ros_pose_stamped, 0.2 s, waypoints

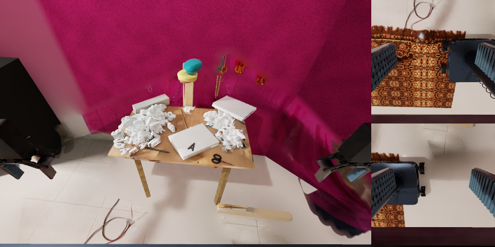R 371 -433 370, 0 2 -100, 0 -100 -2, 84. L 375 425 376, 1 -2 -100, -1 -100 2, 84. Base. Camera 107 0 838, 73 0 -69, 0 -100 1
right_pose: {position: {x: 0.3715, y: -0.4329, z: 0.3704}, orientation: {x: -1.000, y: -0.002, z: 0.000, w: 0.011}}
right_gripper: {position: 0.0844}
left_pose: {position: {x: 0.3748, y: 0.4246, z: 0.3759}, orientation: {x: 1.000, y: -0.003, z: 0.003, w: 0.009}}
left_gripper: {position: 0.0844}
base: {forward: 0.0000, left: 0.0000, turn_left: 0.000}

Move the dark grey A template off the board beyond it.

right_pose: {position: {x: 0.3714, y: -0.4329, z: 0.3704}, orientation: {x: -1.000, y: -0.002, z: -0.001, w: 0.012}}
left_pose: {position: {x: 0.3748, y: 0.4243, z: 0.3759}, orientation: {x: 1.000, y: -0.002, z: 0.003, w: 0.009}}
base: {forward: 0.0100, left: 0.0000, turn_left: 0.000}
